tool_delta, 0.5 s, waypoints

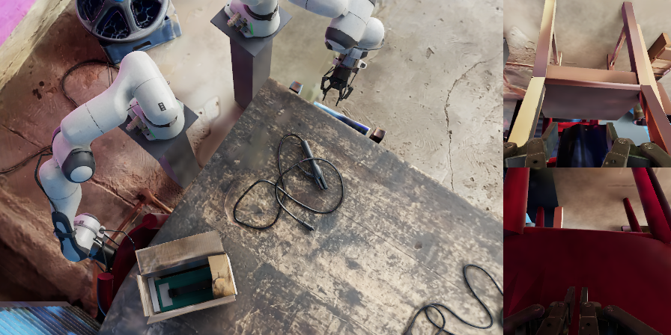R -481 2290 125, 72 56 -42, 53 -4 85, 11. L 344 2302 849, -31 62 -72, 92 0 -39, 57. Camera 2015, 0 97 23, 100 0 0

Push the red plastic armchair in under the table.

R492490518500500500499 L500500500499500500499
